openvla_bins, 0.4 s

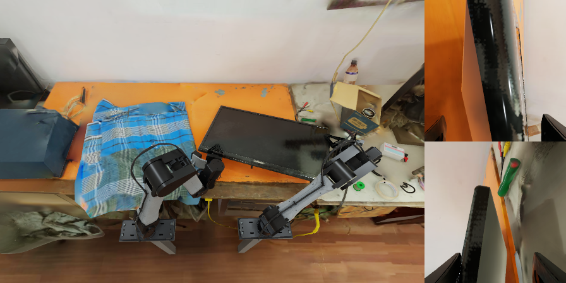R 544 -6 1057, -40 -66 64, 21 61 76, 54. L 16 51 1022, 18 -61 77, 15 -76 -64, 72. Camera 940, 2 -53 -85

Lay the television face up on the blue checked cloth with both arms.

128 128 128 128 128 128 142 128 129 128 127 128 128 189
